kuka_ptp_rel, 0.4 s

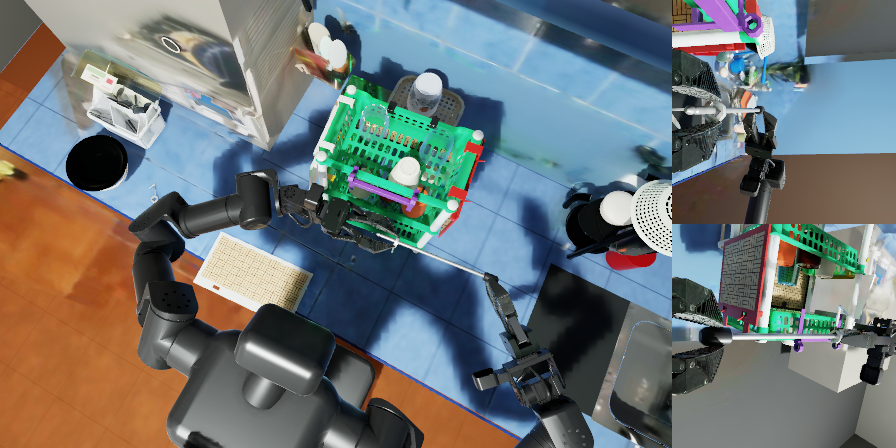R joints 15 -50 -35 -94 37 -68 -7, 412 -323 445, 62 77 16, -23 -2 97, 20. L joints -39 45 -40 -123 58 21 -30, 395 -86 447, 8 -100 0, -100 -8 -3, 23. Camera 124 -81 1435, 24 12 -96, 46 -89 0

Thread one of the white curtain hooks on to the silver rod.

R: GRIP(0.0)
L: PTP_REL {A1 -0.19, A2 0.19, A3 0.06, A4 -0.02, A5 0.11, A6 0.10, A7 -0.02}
L: GRIP(38.5)
